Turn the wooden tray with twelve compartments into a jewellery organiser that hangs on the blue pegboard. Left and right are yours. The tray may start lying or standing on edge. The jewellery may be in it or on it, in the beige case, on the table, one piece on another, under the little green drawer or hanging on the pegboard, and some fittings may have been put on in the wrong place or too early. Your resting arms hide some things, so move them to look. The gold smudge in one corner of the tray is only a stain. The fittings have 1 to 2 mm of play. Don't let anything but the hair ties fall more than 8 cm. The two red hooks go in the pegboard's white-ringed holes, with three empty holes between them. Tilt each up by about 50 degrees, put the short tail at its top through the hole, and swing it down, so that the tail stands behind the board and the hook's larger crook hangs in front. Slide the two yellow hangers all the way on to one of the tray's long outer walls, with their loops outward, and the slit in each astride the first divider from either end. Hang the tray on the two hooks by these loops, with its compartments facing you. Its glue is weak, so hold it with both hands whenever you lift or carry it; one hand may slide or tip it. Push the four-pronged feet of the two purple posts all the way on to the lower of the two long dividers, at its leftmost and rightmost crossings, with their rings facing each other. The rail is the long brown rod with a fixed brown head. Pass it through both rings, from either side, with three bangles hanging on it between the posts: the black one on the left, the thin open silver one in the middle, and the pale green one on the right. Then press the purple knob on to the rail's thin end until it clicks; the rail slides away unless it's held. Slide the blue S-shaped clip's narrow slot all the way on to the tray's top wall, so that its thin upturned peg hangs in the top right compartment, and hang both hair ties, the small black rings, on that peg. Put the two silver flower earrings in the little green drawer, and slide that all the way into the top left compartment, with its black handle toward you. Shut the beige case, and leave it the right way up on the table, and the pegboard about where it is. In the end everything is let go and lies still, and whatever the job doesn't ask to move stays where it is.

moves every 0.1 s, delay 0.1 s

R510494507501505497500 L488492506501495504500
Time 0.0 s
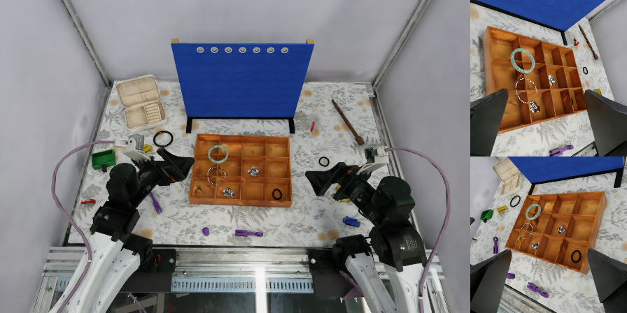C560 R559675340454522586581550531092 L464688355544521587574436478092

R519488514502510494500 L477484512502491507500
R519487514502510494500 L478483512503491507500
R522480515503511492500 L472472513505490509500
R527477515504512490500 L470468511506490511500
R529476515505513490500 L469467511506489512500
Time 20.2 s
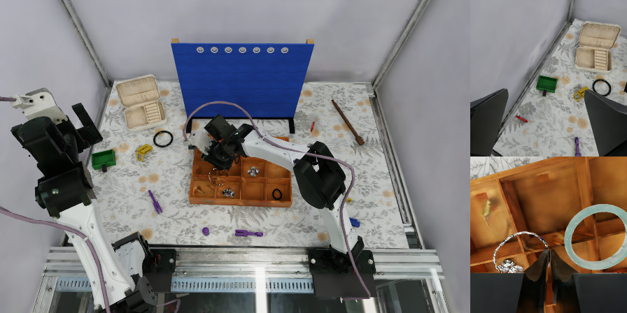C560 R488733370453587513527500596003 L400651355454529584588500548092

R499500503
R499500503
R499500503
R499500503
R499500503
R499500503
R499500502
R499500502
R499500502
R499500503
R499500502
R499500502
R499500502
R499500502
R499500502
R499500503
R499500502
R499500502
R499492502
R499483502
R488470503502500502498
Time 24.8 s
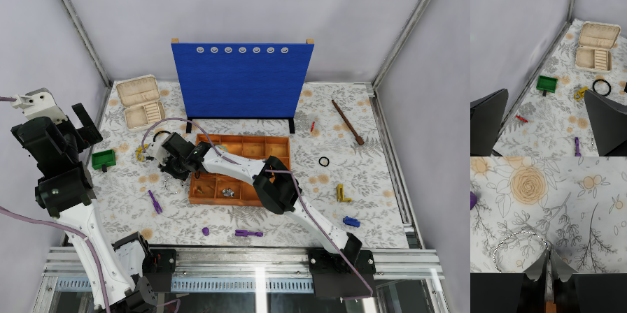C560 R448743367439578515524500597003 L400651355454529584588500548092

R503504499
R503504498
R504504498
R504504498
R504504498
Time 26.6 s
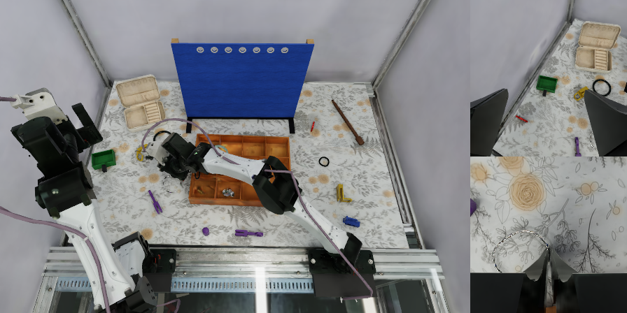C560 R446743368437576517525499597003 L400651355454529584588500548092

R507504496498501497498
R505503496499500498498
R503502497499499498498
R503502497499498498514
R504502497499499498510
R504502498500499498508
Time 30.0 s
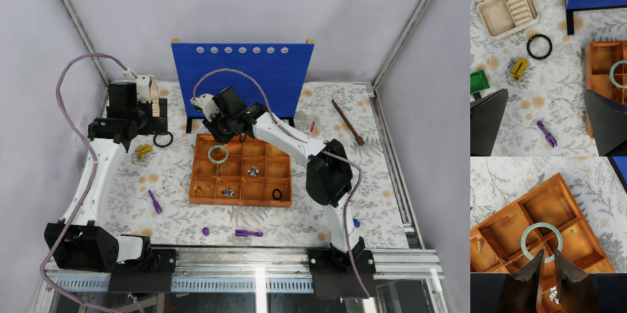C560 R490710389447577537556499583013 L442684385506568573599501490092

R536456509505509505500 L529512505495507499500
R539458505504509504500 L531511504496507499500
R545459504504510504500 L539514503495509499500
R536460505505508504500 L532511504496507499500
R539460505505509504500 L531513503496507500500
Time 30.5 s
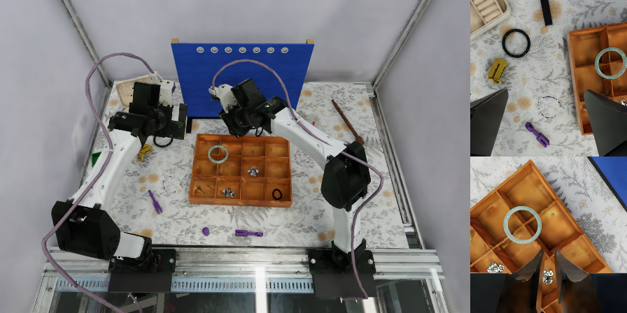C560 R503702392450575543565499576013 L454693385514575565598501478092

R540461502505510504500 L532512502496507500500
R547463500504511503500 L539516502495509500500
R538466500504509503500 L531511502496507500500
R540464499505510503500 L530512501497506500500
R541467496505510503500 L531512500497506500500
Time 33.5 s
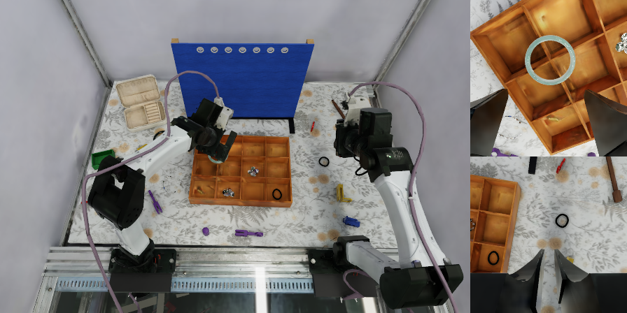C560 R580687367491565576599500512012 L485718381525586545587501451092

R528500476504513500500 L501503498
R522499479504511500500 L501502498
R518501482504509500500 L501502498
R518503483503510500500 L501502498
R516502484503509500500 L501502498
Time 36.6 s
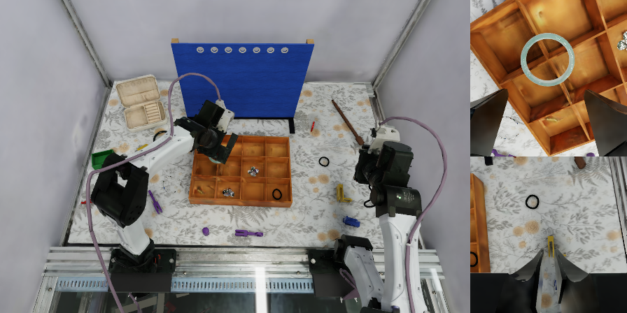C560 R594692352510560579599501486012 L486724380522589540587500451092

R500498500 L512511517503499498500
L512501518505499496500
L511498517506500496500
L510497516506500496500
R500498500 L510499515505500497500
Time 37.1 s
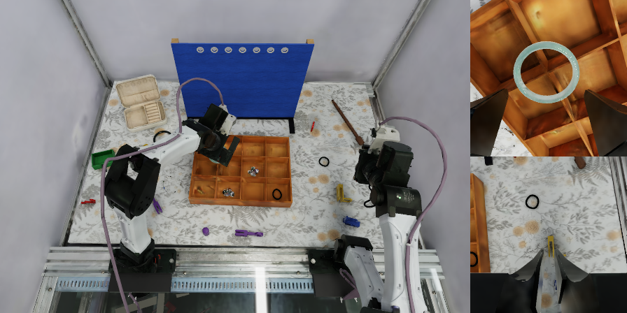C560 R594692352510560579599501486012 L487730382522590539587500451092

L509501514505500497500
R500498500 L508502513504500497500
R500498501 L508501513504500497500
R500498501 L507500512504500497500
R500498501 L506498510504499498500
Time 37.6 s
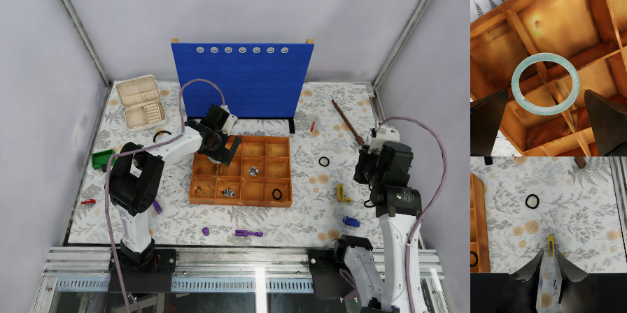C560 R594692352510560579599501486012 L488733384522589539587500451092

R500497500 L505496510504499498500
R500497501 L505494509504499498500
R500498501 L504494508504500498500
R500498501 L504495508504500498500
R500497500 L504494508504500498500
R500497501 L504495508504500498500
R500498501 L504495508503500498500
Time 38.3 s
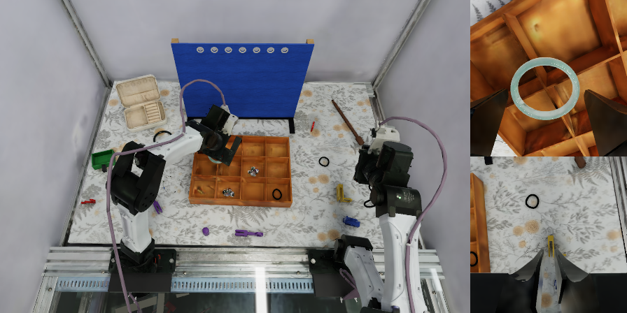C560 R594692352510560579599501486012 L489733385523589540587499451092

R500498501 L504495507503500498500
R500497501 L504495507503500498500
R500497501 L504495507503500499500
R500497501 L504495507503500499500
R500497500 L503495507503499499500
R500497500 L503495507503499498500
R500497501 L503494507504500498500
R500498501 L504494507504500498500
R500498501 L503494507504500499500
R500497501 L503494507503500499500
R500497501 L503494507503500499500
R500497501 L503494507503500499500
R500497500 L503494507503500499500
R500497501 L503494507503500499500
R500497501 L503494507503500499500
R500498501 L503494507503500499500
R500497501 L503494507503500499500
R500497501 L503495506503500499500
R500497501 L503495506
R500497501 L501497504
R500497500 L500498502
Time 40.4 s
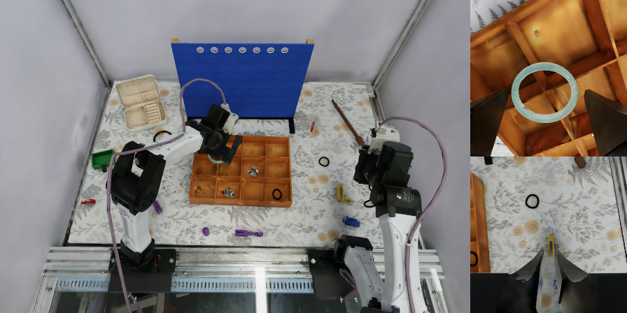C560 R594692352510560579599501486012 L490732386524588541587499451092

R500498500 L500499502
hold
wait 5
L499499501501499500469
L500500500500500500469
L500500500500500500478
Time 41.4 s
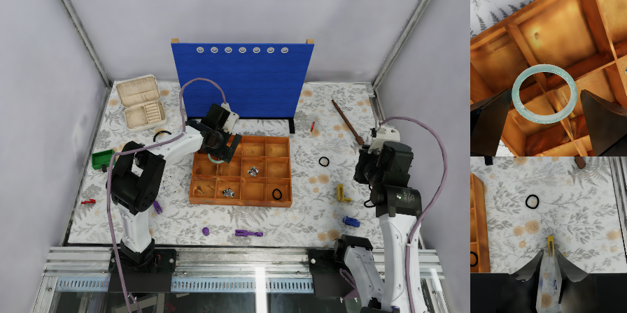C560 R594692352510560579599501486012 L490732387524587542587500451072

L500500499500500500490
L499500499500500500490
L499500499500500500490
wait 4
L500491499
L500482499
L496464502500498500490
L493447503
L474444503500492500490
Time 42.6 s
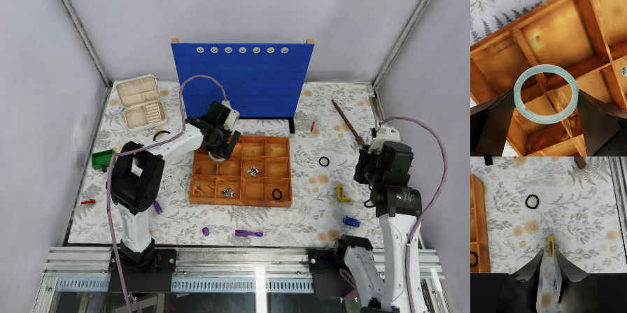C560 R594692352510560579599501486012 L491726389524587543587500451072

L455448500499487501490
L440469496498483501490
L439486494497482501490
L447500493497483501490
L451515488496484501490
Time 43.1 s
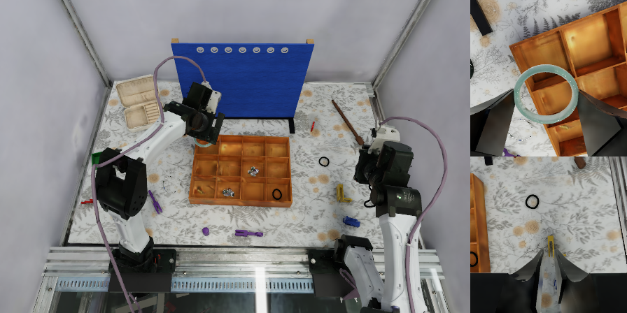C560 R594692352510560579599501486012 L474714392517586549594500467072

L454521488497484501490
L455520490499484500490
L458517494502484499490
L461517496504484498490
L463518495504485498490
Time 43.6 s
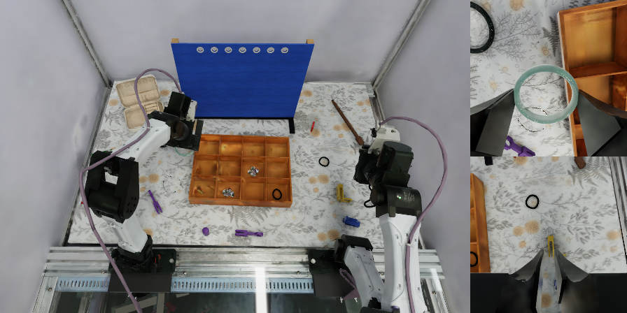C560 R594692352510560579599501486012 L457725388506589546599501485072

L468524495504487498490
L475525496504489499490
L481524497504491499490
L488514499504493499490
L493513502504495499490
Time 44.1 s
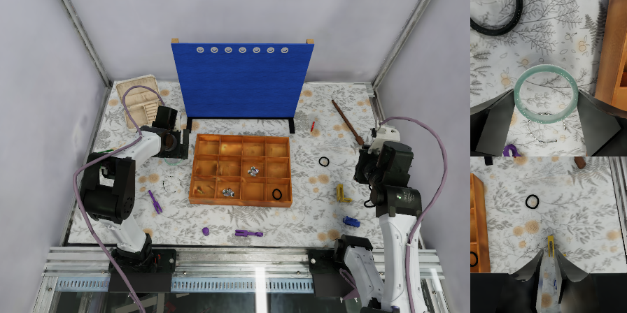C560 R594692352510560579599501486012 L448736385501588547600501496072

L495514502503496499490
L496518499502497499490
L496519497
L496519496
L496516496
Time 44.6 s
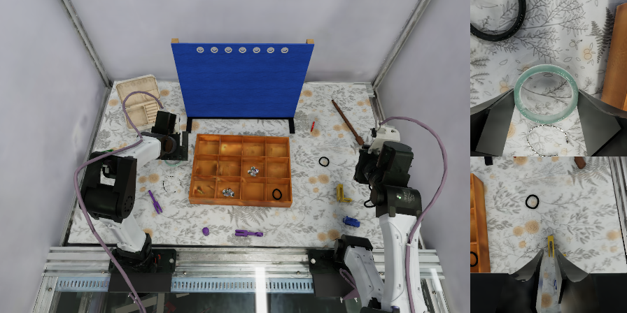C560 R594692352510560579599501486012 L448739387501587550600500497072

L496516496
L496514495498497500490
L496515494498497500490
L496515494498497500490
L496514493498498500490
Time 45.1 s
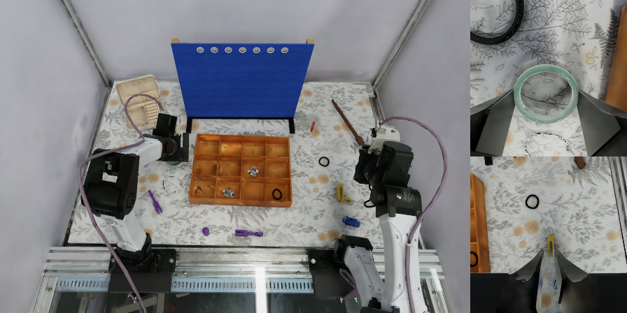C560 R594692352510560579599501486012 L448742387502586551600500497072

L496511493498498500490
L496509493498498500490
L496508493498498500490
L496508493498498500490
L496508492497498500490
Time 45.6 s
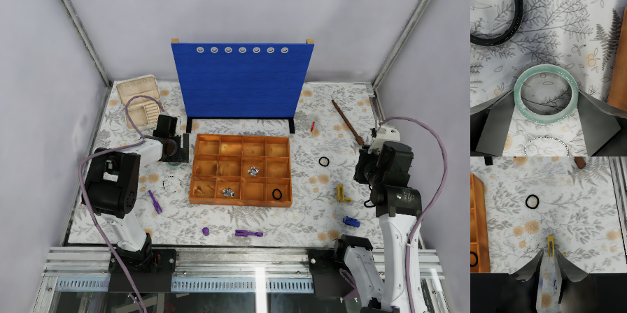C560 R594692352510560579599501486012 L448743388502586551600500497072

L496508492497498500490
L496508492497498500490
L496508492497498500490
L496508492497498500490
L496508492497498500490
L496508492497498500490
L497506494
L497506495
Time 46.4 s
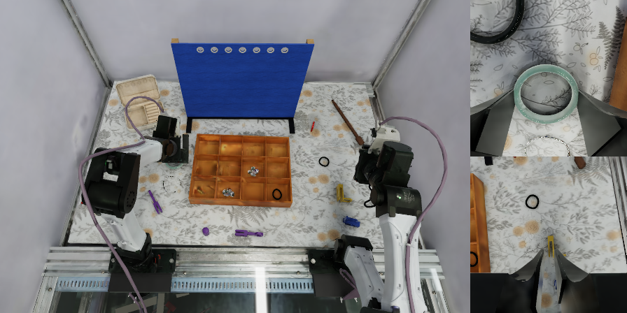C560 R594692352510560579599501486012 L447743387501586551600500498072

L497505494
L497505494
L498506494
L498505494
R501506503493500500538 L499503497499500500490
R501512506487500501538 L501500499
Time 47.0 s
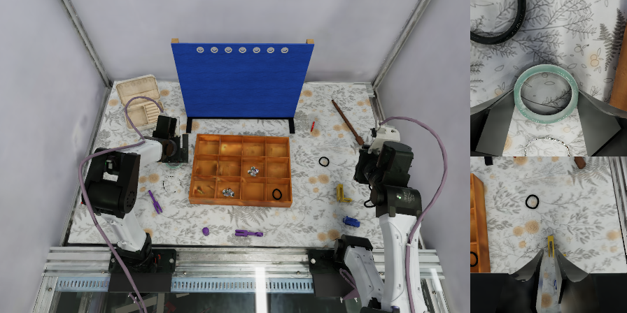C560 R594691352511560579599501486023 L447743387501586551600500499072

R501518508481499502527 L501501499500500500514
R501530506474499502500 L501500499500500500508
R501536501471499502500 L501491497500500500506
R500534498472498502500 L500482495
R500530495474499502500 L498468492
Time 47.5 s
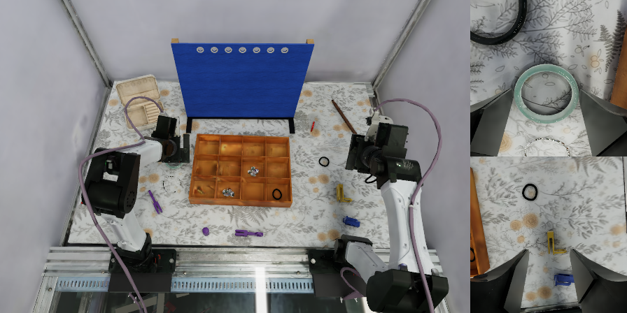C560 R595699359508579561599501486050 L447743387501586552600500499080

R500527493476498501500 L495453491501500500500
R500524491478498501500 L495445495504500499500
R499525489479498501500 L492439497507500499500
R499524489479498501500 L489441494508500499500
R499525489479498501500 L485444488508500500500
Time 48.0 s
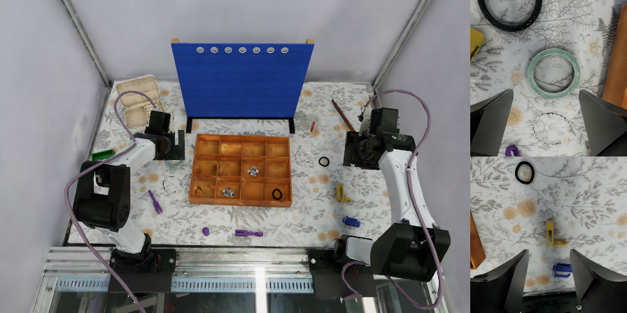C560 R596707361505590543599501487050 L443730384499585553600499503080

R499519488483498500500 L489456491506501500500
R499520487483498500500 L490458488506502500500
R499521486482498501500 L489459485506502501500
R499524488479498501500 L485454481508501501500
R498521487482498501500 L490459485508502501500
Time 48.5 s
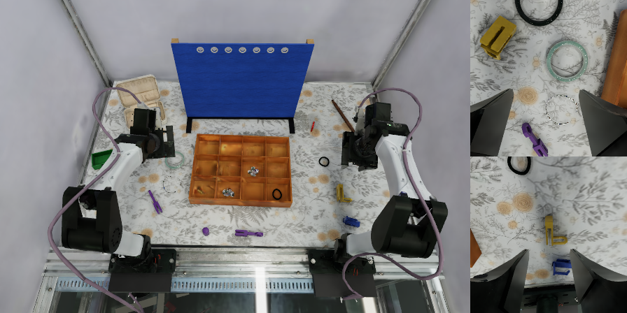C560 R596714363503596528599501488050 L437717379496580560600499508080

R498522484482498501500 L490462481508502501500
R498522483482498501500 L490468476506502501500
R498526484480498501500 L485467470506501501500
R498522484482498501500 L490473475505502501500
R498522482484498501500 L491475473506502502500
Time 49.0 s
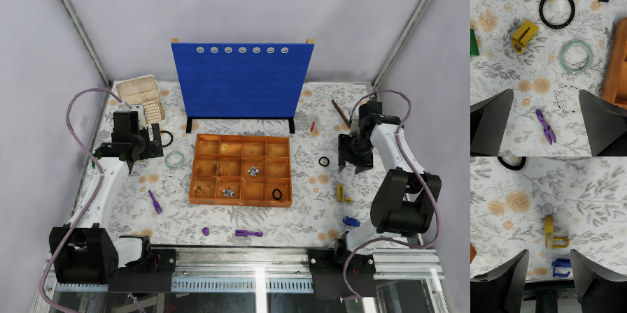C560 R596723363500599512599501488050 L430703372492572569599498513080

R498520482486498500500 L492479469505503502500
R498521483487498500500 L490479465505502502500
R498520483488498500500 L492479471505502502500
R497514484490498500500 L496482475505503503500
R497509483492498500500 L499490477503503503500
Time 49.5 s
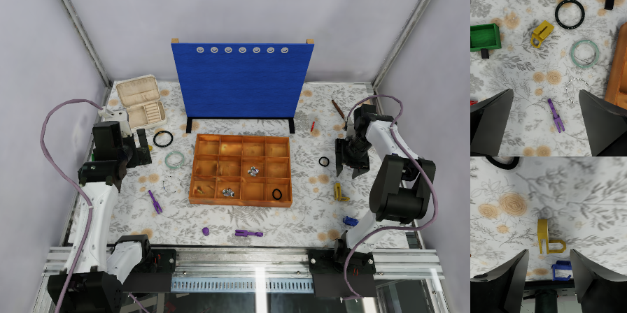C560 R596728363500600506599501488050 L425695363489565575599499516080

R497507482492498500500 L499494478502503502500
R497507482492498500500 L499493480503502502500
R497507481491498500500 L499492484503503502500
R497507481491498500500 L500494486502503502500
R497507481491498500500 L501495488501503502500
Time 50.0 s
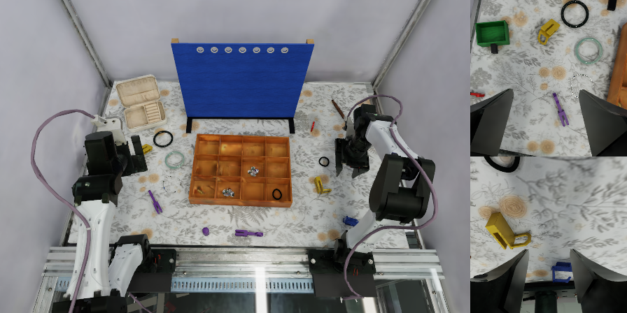C560 R596728363500600506599501488050 L423692357486561578598500518080

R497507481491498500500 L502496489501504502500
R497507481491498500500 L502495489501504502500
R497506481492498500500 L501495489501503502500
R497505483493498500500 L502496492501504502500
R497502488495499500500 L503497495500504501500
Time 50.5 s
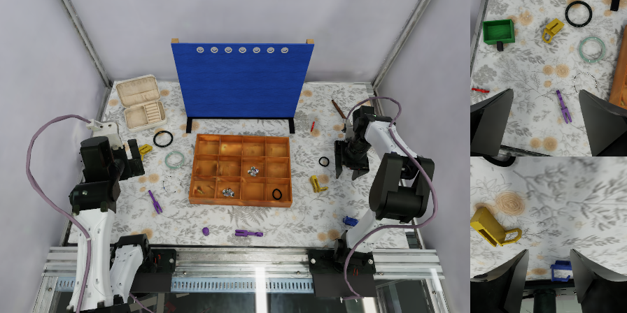C560 R596729360500600502599500490050 L422691354484559579598500519080

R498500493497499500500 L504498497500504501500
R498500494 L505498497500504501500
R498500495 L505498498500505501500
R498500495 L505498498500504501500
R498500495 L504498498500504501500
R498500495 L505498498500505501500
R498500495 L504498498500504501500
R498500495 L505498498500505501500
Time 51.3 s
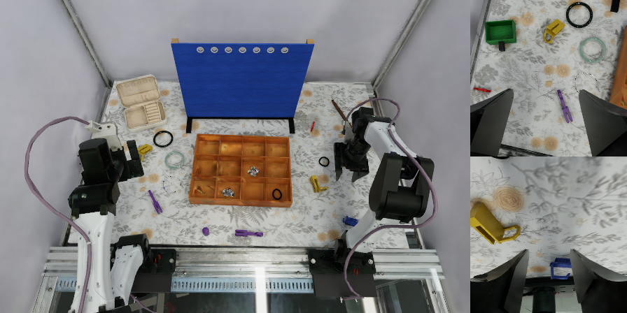C560 R596729360500600501600500490050 L422690353484559579598501520080

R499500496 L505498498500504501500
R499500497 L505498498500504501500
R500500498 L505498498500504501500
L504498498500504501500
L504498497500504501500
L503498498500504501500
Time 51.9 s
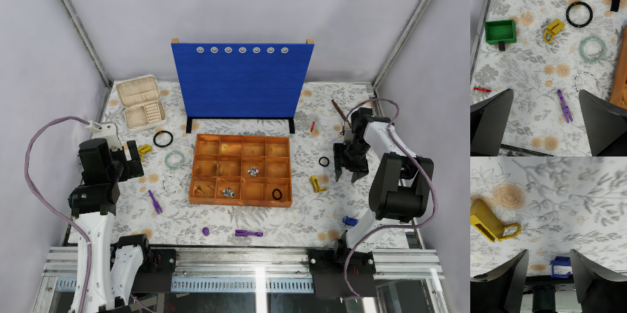C560 R596729359500600500600500491050 L422691353484559579598501519080

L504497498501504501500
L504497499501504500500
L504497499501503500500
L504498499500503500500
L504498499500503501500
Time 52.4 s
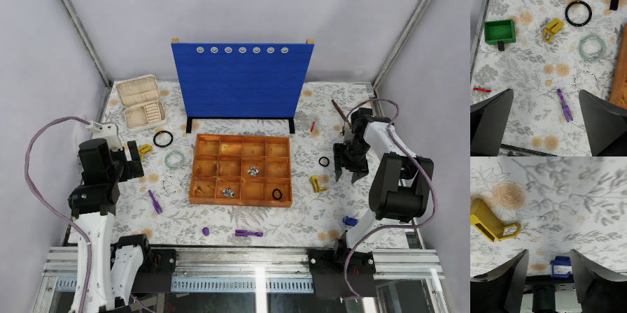C560 R596729359500600499600500491050 L422691353485559579598501518080

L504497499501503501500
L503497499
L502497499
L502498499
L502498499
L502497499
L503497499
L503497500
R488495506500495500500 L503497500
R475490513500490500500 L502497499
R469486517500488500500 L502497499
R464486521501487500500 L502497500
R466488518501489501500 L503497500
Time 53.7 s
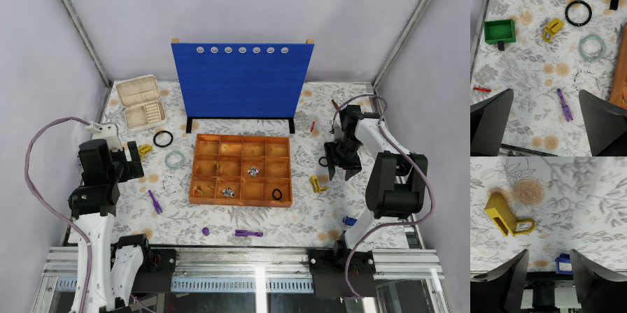C560 R588727362500600499600500503050 L422691353485559579598501518080

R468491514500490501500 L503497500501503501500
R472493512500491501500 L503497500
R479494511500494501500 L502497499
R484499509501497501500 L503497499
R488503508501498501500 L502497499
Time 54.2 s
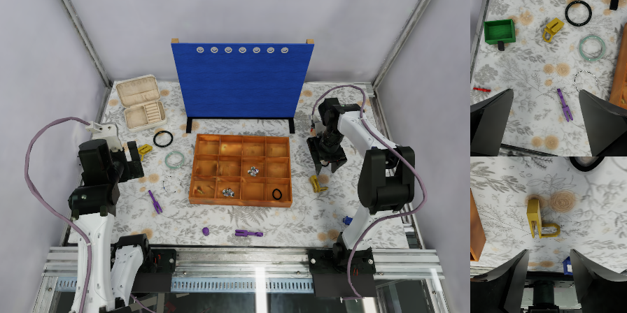C560 R578726365501600498599500517050 L422691353485559579598501518080

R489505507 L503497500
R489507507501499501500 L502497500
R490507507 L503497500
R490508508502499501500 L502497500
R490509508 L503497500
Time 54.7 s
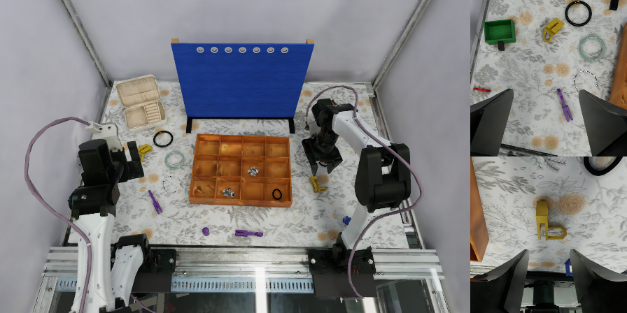C560 R575727365501600496598500520050 L422691353485559579598501518080

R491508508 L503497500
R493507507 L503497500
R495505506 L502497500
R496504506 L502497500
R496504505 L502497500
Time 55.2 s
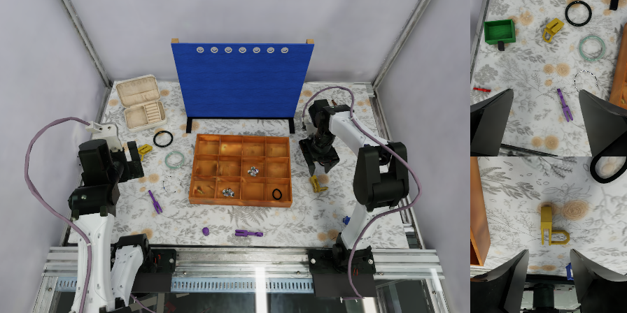C560 R574728365501600497598500522050 L422691353485559579598501518080

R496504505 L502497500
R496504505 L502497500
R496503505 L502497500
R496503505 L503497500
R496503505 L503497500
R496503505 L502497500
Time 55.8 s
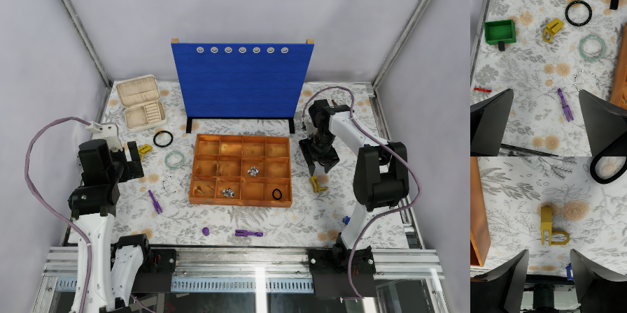C560 R574729365501600497598500522050 L422691353485559579598501518080

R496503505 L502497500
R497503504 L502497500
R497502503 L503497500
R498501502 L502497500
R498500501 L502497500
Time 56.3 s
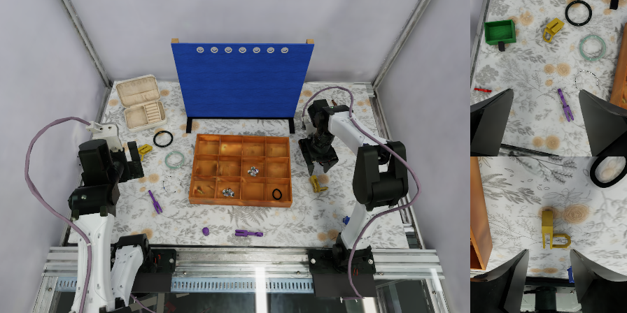C560 R573729366501600498598500520050 L422691353485559579598502518080

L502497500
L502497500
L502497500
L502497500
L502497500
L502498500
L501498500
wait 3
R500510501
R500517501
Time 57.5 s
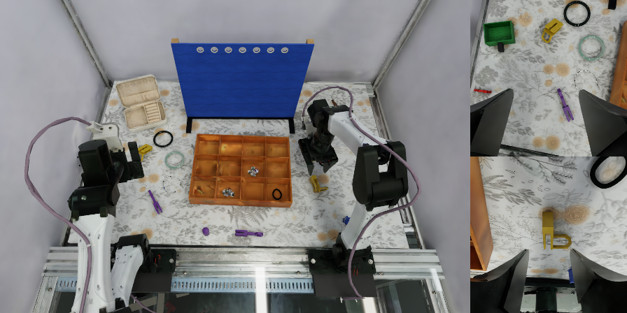C560 R573730367501600498598500520050 L423690353486558580599502516080

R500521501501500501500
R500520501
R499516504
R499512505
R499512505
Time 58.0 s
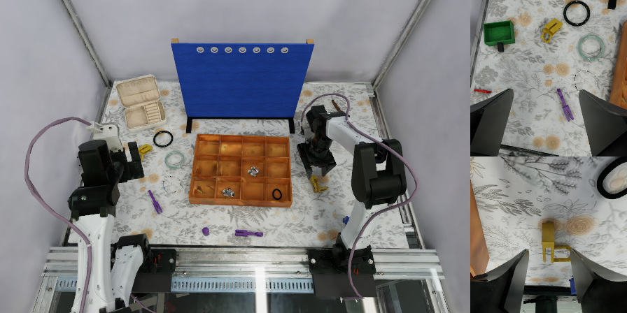C560 R573737366501600498598500520050 L423690353486559580599502516080

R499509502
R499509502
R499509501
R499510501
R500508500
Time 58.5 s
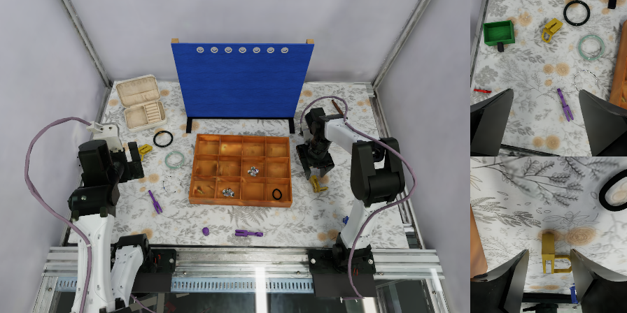C560 R573740367501600499598499520050 L423690353486559580599502516080

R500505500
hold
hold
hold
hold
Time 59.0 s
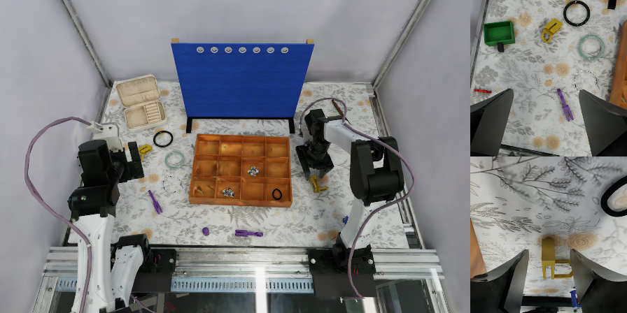C560 R573741367501600500598500520050 L423690353486558580599502516080

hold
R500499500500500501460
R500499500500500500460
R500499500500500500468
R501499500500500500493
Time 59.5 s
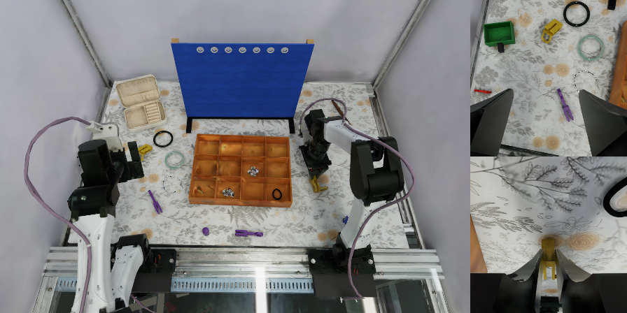C560 R573741367500600499598500520014 L423690353486558580599502516080

R501499500500500500493
R501499500500500500493
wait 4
R500490500
R500481500
R493464504503499503490
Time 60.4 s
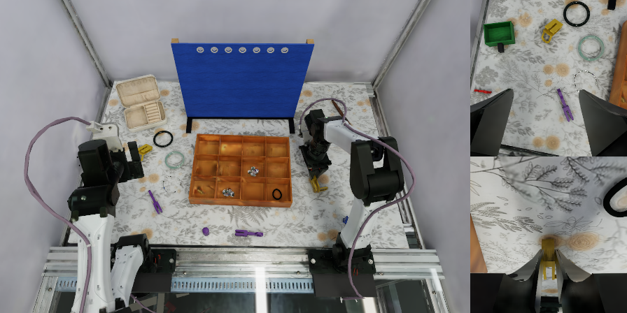C560 R573741367500600499598500520014 L423690353486558580599502516080

R486447510508499507490
R476439515514497512490
R469437515518496516490
R463443512519494518490
R460450510519493519490
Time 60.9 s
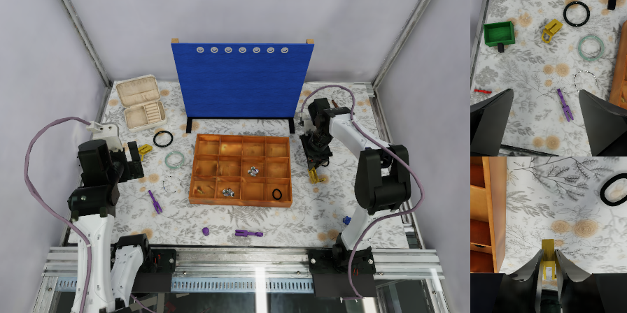C560 R567725370488599511597509523014 L423690353486558580599502516080

R459455511519492520490
R458456514521492521490
R457457515522491522490
R457458514522490522490
R456458516522489522490
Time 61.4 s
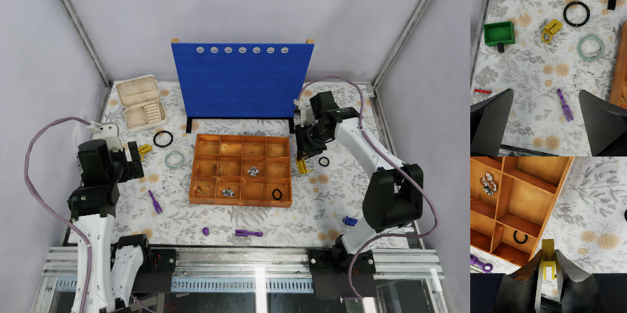C560 R554713373466590528591524534014 L423690353486558580599502516080

R455457518522488522490
R454456521522488522490
R453455523523487522490
R452454525523486521490
R451453526524485521490
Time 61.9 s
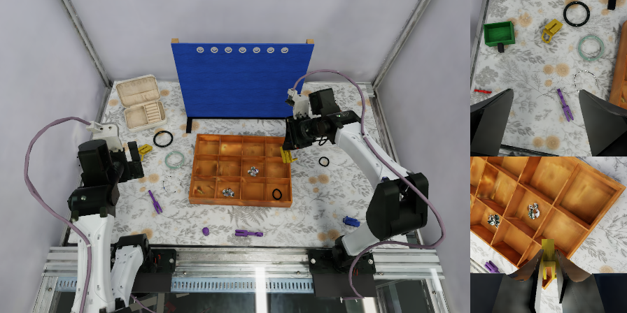C560 R540703379444574538579534551014 L423690353486558580599502516080

R451453528524485521490
R451454530524484521490
R461462526519488517490
R460463528519487516490
R458460530520486517490
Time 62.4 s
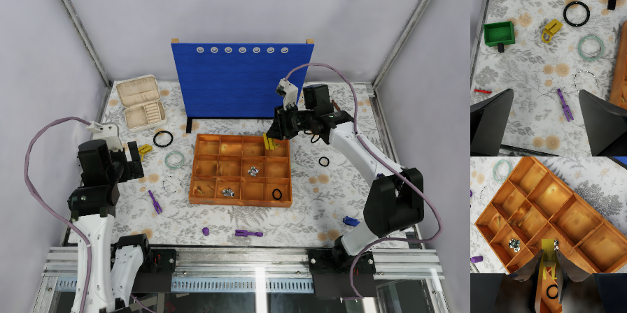C560 R528697385427556539564537567014 L423690353486558580599502516080

R462461526519488515490
R460463527521487515490
R458464527521486516490
R463465525520487514490
R460468526521486515490
